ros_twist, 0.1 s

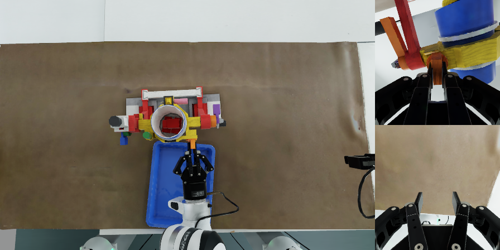R 429 -454 306, 0 0 -100, 9 -100 0, 54. L 469 -10 196, 100 6 1, -6 96 27, 15. Camera 459 2 858, 12 0 -99, -1 -100 0

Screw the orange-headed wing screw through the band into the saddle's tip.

right_twist: {linear: {x: 0.000, y: 0.000, z: 0.000}, angular: {x: 0.00, y: 0.00, z: 0.00}}
right_gripper: {position: 0.054}
left_twist: {linear: {x: 0.000, y: 0.000, z: 0.000}, angular: {x: -0.11, y: 0.00, z: 0.00}}
left_gripper: {position: 0.000}
